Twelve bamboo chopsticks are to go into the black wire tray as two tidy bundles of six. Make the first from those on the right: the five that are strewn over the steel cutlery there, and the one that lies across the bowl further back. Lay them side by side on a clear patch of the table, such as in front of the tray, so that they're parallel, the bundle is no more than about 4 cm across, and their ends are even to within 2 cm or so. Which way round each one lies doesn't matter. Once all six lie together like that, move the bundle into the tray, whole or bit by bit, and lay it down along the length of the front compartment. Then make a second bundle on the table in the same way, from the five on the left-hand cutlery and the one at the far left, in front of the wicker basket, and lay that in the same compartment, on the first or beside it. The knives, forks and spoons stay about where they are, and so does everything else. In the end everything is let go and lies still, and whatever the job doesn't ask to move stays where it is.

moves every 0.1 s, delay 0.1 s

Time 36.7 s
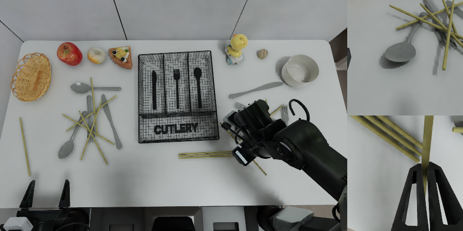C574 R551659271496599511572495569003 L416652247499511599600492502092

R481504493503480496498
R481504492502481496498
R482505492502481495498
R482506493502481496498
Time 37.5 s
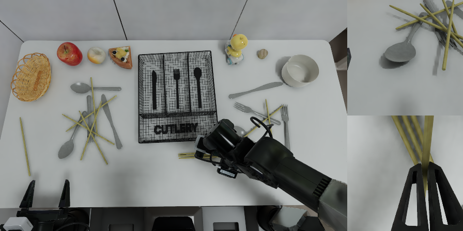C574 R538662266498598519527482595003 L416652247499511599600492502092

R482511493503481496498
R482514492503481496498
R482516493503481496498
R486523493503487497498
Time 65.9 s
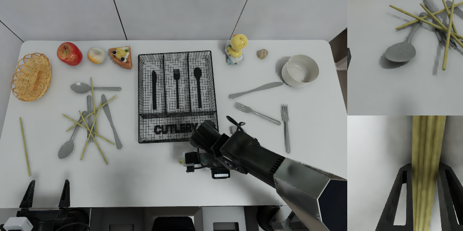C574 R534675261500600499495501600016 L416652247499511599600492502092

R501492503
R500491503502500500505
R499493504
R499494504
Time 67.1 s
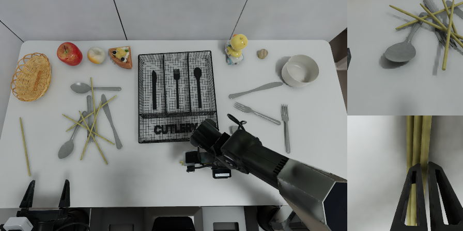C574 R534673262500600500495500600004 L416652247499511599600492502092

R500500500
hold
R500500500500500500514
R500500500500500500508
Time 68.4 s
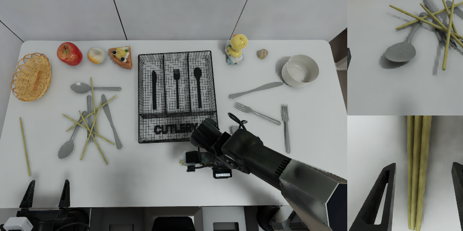C574 R534670262501600500495500600040 L416652247499511599600492502092

R500492500
R499496500
hold
hold
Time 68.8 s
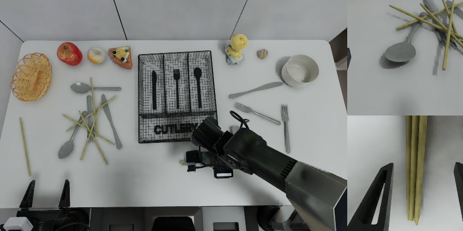C574 R534668262500600500495500600040 L416652247499511599600492502092

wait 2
R501509497
R500518494
R501515494
R501512496
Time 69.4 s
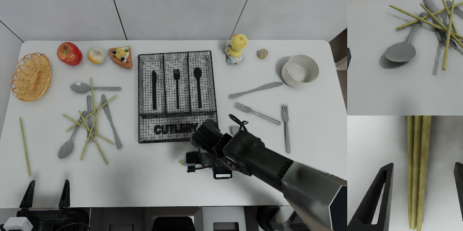C574 R535672261500600500496500600041 L416652247499511599600492502092

R500511499
R501512499
R500511499
R500507499499500499495
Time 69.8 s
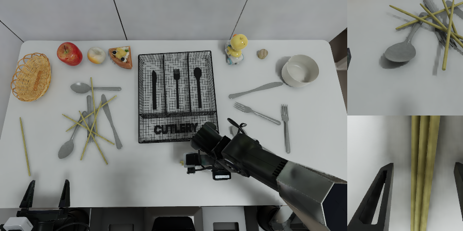C574 R534675261500600501496499600041 L416652247499511599600492502092

R500504499499500500495
R501504498499500500490
R501504498498500499490
R501504497498500499490
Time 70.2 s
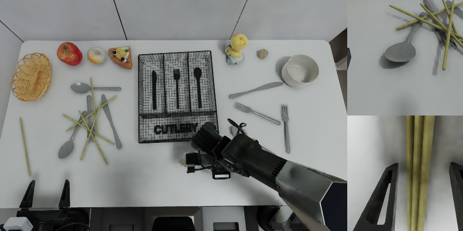C574 R534675262499600503496497600030 L416652247499511599600492502092

R501504497498500499490
R501504496498500499490
R501504496498500499490
R501504496498500499490
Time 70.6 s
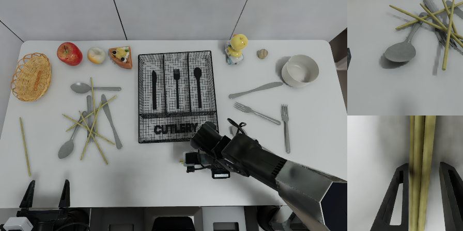C574 R534675262499600503496497600017 L416652247499511599600492502092

R502504495497500499492
R502504495497499499494
R502504495497499499494
R502504495497500499495
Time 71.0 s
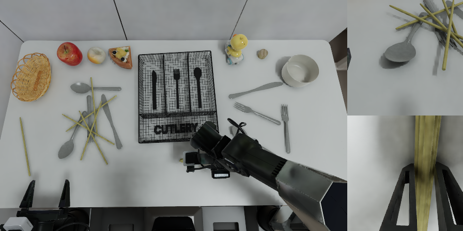C574 R534675263498600503496497600013 L416652247499511599600492502092

R502504495498500499505
R502504495502500498500
R502504495506500499500
R502504495496499499500
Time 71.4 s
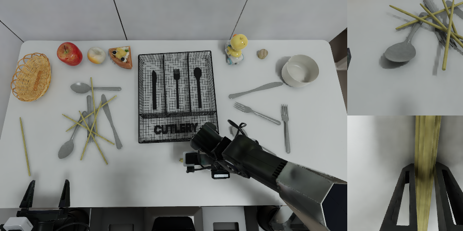C574 R534675263498600508497492600013 L416652247499511599600492502092

R502503495484499499500
R502504499491500498500
R503505504504502498500
R503501503506500498500
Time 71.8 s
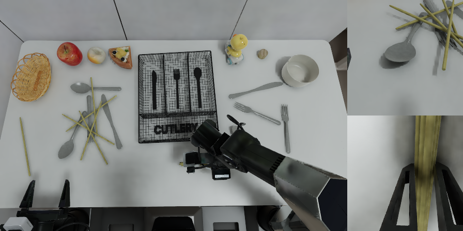C574 R533675260498600497496502600013 L416652247499511599600492502092

R503497503503500498500
R503495503
R501494503
R499492504
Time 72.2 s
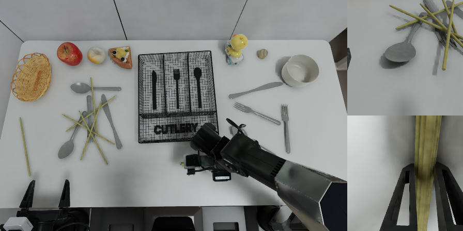C574 R535675259501600498495502600013 L416652247499511599600492502092

R498490505
R498492505
R498494504503500501500
R499496504
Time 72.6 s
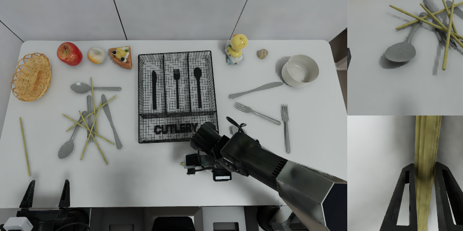C574 R535673260501600498496502600013 L416652247499511599600492502092

R499496504
R499496504
R499496504
R499496503
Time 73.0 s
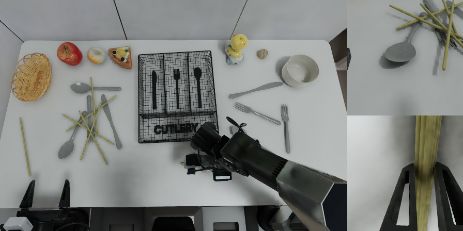C574 R535673260501600499496501600013 L416652247499511599600492502092

R499497502
R499498501
hold
hold
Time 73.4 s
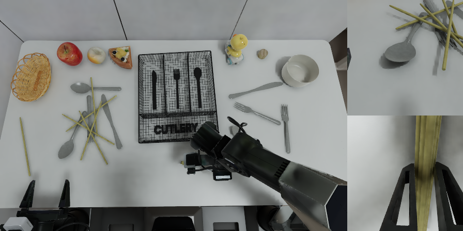C574 R534672261500600500496500600013 L416652247499511599600492502092

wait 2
R497490504
R494480508
R483475519503500501500
R476475526504500500500
R472483529503500500500
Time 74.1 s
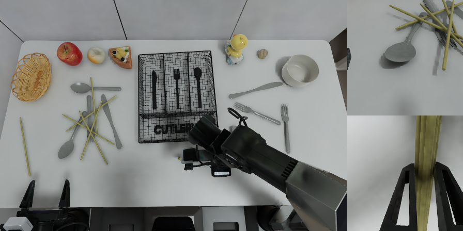C574 R529662267499600504496496600013 L416652247499511599600492502092

R472492529502499499500
R474498528501499498500
R473503528502500498500
R472508529503500498500
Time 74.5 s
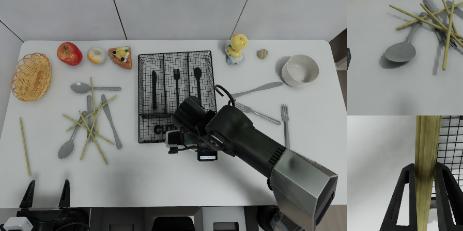C574 R519656277498599510497490599013 L416652247499511599600492502092

R476511524
R479518521502499498500
R480524520503499498500
R485529514499499498500
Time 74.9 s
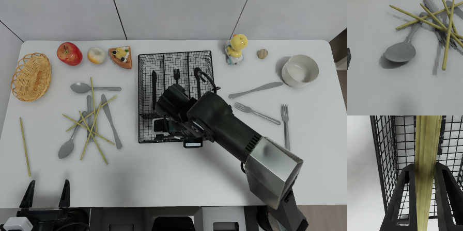C574 R511659286498599515496484599013 L416652247499511599600492502092

R489532508496499498500
R496535504492500498500
R499536501490500498500
R502528501492500498500
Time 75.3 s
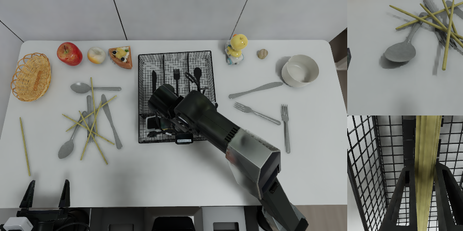C574 R508669288498600509496491600013 L416652247499511599600492502092

R502519501494500498500
R501510500497500499514
R501506501499500499514
R501503500499500500510
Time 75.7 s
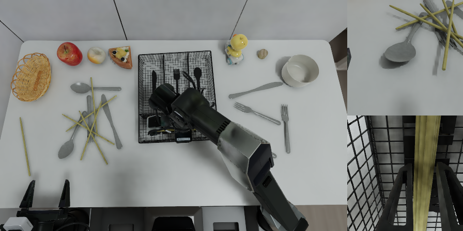C574 R508673288500600505496495600024 L416652247499511599600492502092

R501502500
R501502500
R501502500
hold
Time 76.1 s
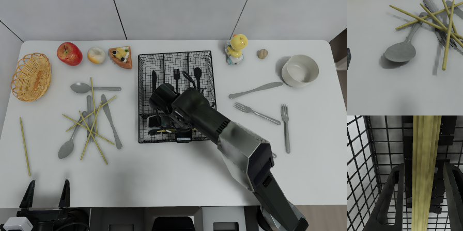C574 R508674288500600504496496600026 L416652247499511599600492502092

R500494500502500500500
R500487500505500500500
R507476499505499500500
R513468498505499501500
R521463499504500501500
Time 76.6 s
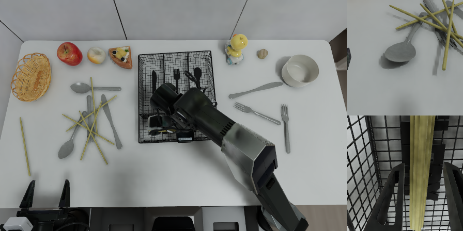C574 R510668288500600509495491600026 L416652247499511599600492502092

R526461501504501501500
R519474502503501501500
R508486502
R502495500
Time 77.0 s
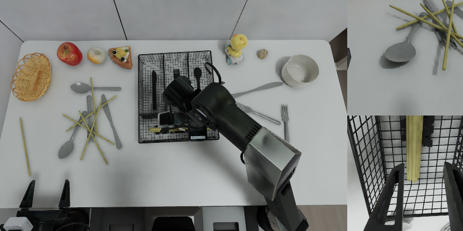C574 R517658289499599512496488599026 L416652247499511599600492502092

hold
hold
hold
hold
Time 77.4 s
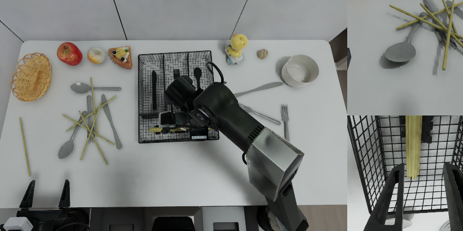C574 R517659288500599512496488599026 L416652247499511599600492502092

R513499494499507500500 L500508502493500501460
R527498489498515501500 L500516504485501503460
R537494485498519501500 L500519505480501503460
R539489485499520502500 L501516504480502503460
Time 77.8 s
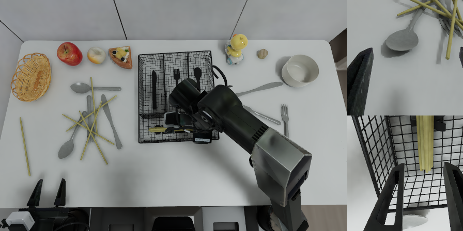C574 R525660285503600508511491599026 L416656248500526597600493502047

R538487485499520503500 L501513504481501504467
R538488485500519503500 L501510504481502504483
R538489485500519502500 L498508504481500503500
R537489484499520502500 L502506504481503503500
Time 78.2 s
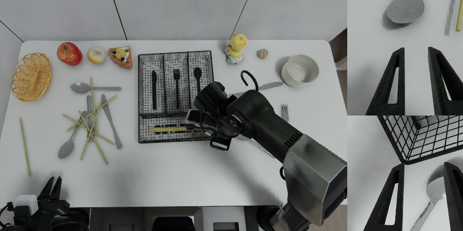C574 R539658280503600505537494593026 L416661249499550587600499502015

R537489485499520503500 L500504506481502503500
R538490486500520503500 L498502507481500503500
R538491486500520502500 L492500509480497502500
R538491485499520502500 L491499511480496502500
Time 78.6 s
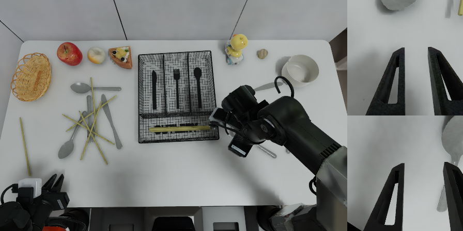C574 R553656275502600502559497580026 L416662251499570571600502500015

R538493485499519502500 L488498514482495502500
R539494485499518501500 L489498514483496502500
R526496489500513501500 L491498510488496501500
R512496495501507501500 L488498512488495500500
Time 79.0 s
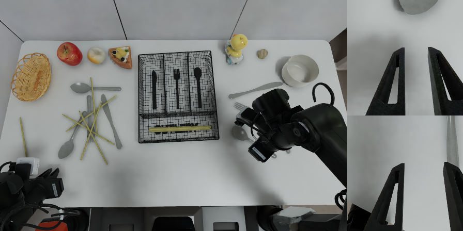C574 R566655271501600500575499566026 L412662256494584554600504505015

R503498498 L483498515485493500500
L477498521483491499500
L474499522482491498500
L470501522483490497500
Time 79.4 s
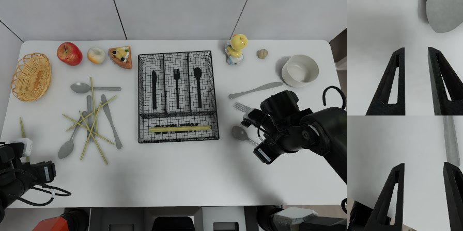C574 R566654270501600500576499565026 L404661261491594534599504514015

L467502522484490497500
L478502515490494498500
L477503514492494497500
L474504512491494496500
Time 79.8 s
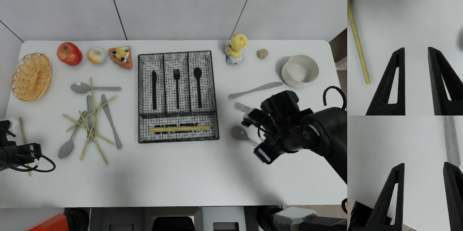C574 R566654270501600500576499565026 L395662267493598517597503523015

L471505515491493496500
L476507511492494496500
L481506509494496497500
L484505507495497498500
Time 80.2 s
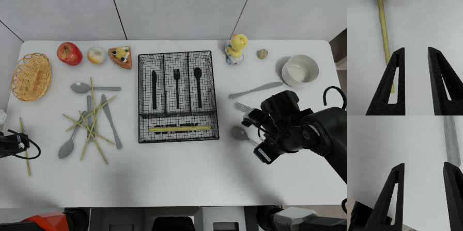C574 R566654270501600500576499565026 L385664271496600507595501530015

L487504506496497498500
L489504505497498498500
L491503503497498499500
L492503503498498499500
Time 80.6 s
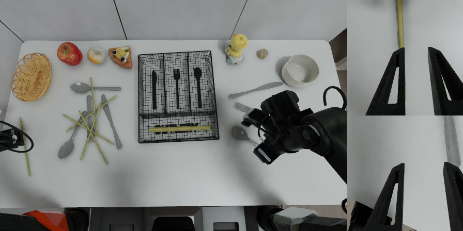C574 R566654270501600500576499564026 L381665273499600502595500532015

L492502503498499499500
L492503503498499499500
L493503503498499499500
L496502501
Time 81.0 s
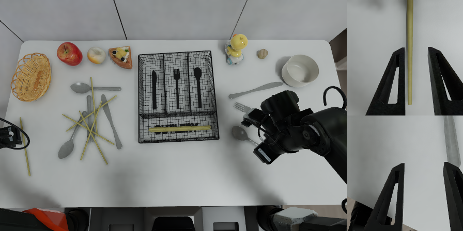C574 R566654270501600500576499564026 L379666274500600500594500534015

L498500500
hold
hold
hold
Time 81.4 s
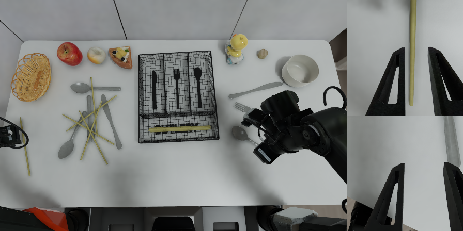C574 R566654270501600500576499564026 L378666274500600500594500534015

hold
L499513500
L499525501
L501526498
L502519497
L501511498
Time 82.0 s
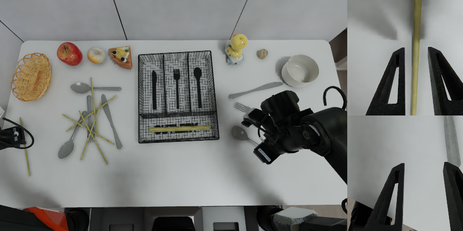C574 R566654270501600500576499564026 L378673274500600500594500534015

L501509499
L501506499500500500485
L501504499500500500486
L501502499
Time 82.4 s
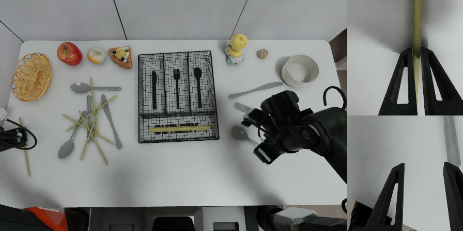C574 R566654270501600500576499564026 L377675274499600500594501534004

L502502499
L502502499
L501502499
L501495499
L501488499
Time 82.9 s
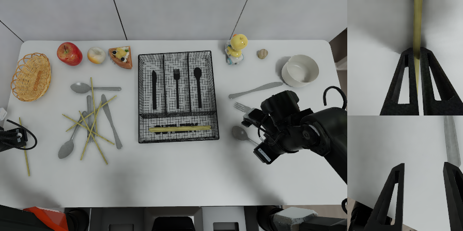C574 R566654270501600500576499564026 L378675274500600500594500534004

L500476500
L498468503
L498464504
L498463503
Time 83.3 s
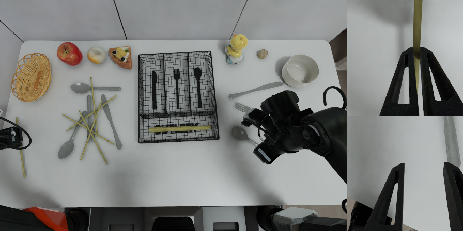C574 R566654270501600500576499564026 L378666273501600498594500534004

L498475503
L498488503
L499496501
L499497500
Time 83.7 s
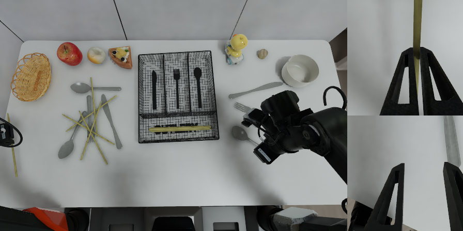C574 R566654270501600500576499564026 L378661274500600499594500534004

L499497501
L499497501
L499498501
hold
hold
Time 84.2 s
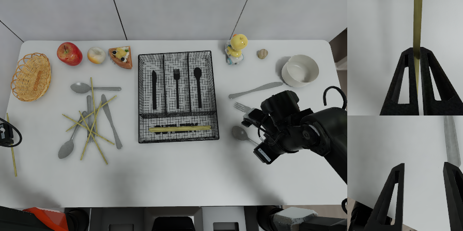C574 R566654270501600500576499564026 L378660274500600499594500534004

L513499494500508502498
L526499489500515504498
L536499486499519505498
L536499487499519505498
L536500488499519505498
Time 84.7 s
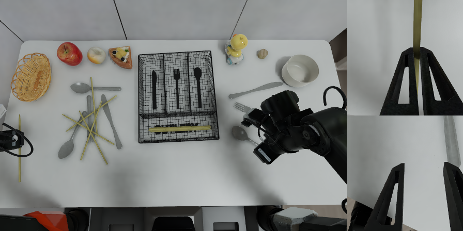C574 R566654270501600500576499564026 L389659270495600500599505513004

L536500489499519505498
L537500490500520505498
L537500491501520505498
L537500491501519505498
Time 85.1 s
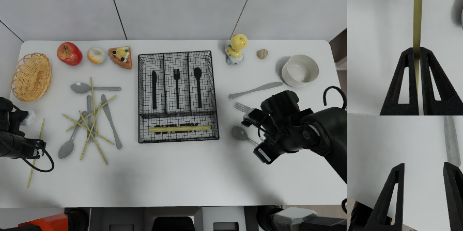C574 R566654270501600500576499564026 L402659267488599502598512487004

L536500492501519505498
L536501493501520505498
L537501493502520505498
L537500494502520505498
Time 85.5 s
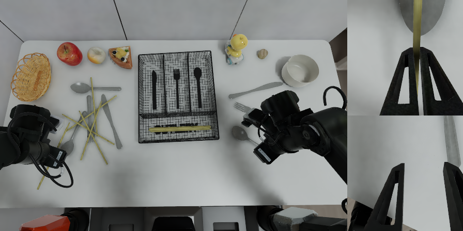C574 R566654270501600500576499564026 L416659265483598507591519464004

L537500494502520505498
L536501495503519505498
L537502495503520505498
L537502495503520504498
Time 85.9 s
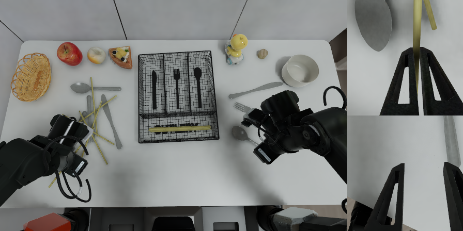C574 R566654270501600500576499564026 L430658264480596517578526443004

L537503496503519504498
L537503497503519504498
L538503498503519504498
L538503499504519504498
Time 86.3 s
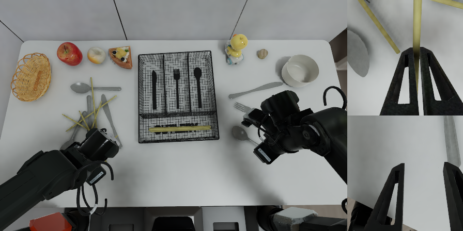C574 R566654270501600500576499564026 L444659263480595525560532427004

L538504499505520503498
L538505499505520503498
L538505499505519502498
L538506499505519502498
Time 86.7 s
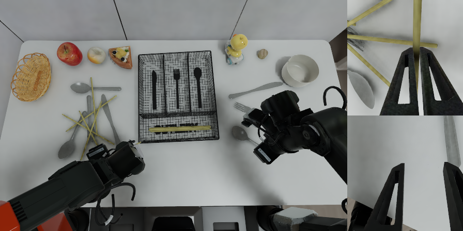C574 R566654270501600500576499564026 L458660263485592536538539416004

L537507499505519502498
L537510500505518502498
L537512500505518502498
L535517500505516501498
